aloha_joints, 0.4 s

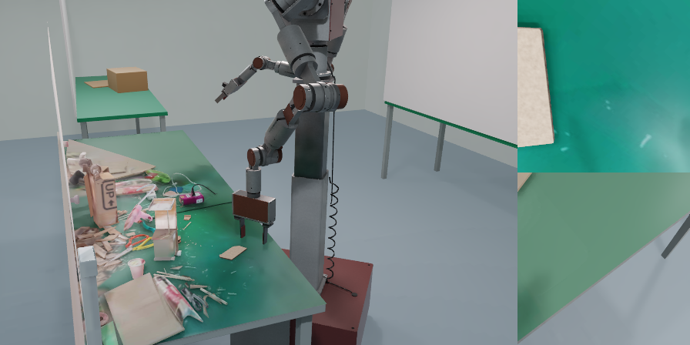R joints 109 -76 -87 -79 18 52 -9, 611 -422 346, 74 1 -68, 2 -100 1, 84. L joints -49 -54 120 -95 -5 43 61, 74 546 71, 0 1 -100, -98 21 0, 84. Torso joints 392. Base. Camera -445 1983 871, 31 -89 -34, -94 -33 0
[-0.864, -0.948, 2.092, -1.652, -0.082, 0.755, 1.059, 1.00, 1.906, -1.330, -1.515, -1.381, 0.314, 0.912, -0.150, 1.00, 0.392, 0.000, 0.000, 0.000]

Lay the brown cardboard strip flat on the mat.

[-0.864, -0.948, 2.091, -1.652, -0.082, 0.755, 1.059, 1.00, 1.906, -1.330, -1.515, -1.381, 0.314, 0.912, -0.150, 1.00, 0.392, 0.019, 0.000, -0.031]
